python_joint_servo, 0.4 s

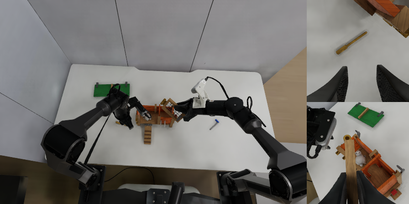R joints 17 79 -50 65 47 -67, 273 -62 264, 23 80 -55, 76 -50 -41, 11. L joints -27 95 -59 4 61 22, 256 189 123, -4 7 -100, -78 -62 -1, 35. Camera -32 36 968, 42 1 -91, 4 -100 1
right.servo_j([0.304, 1.378, -0.880, 1.143, 0.829, -1.166])
right.gripper.move(0.011)
left.servo_j([-0.466, 1.665, -1.033, 0.074, 1.062, 0.379])
left.gripper.move(0.035)

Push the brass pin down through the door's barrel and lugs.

right.gripper.move(0.000)
left.servo_j([-0.356, 1.713, -1.013, -0.047, 1.046, 0.183])
left.gripper.move(0.036)
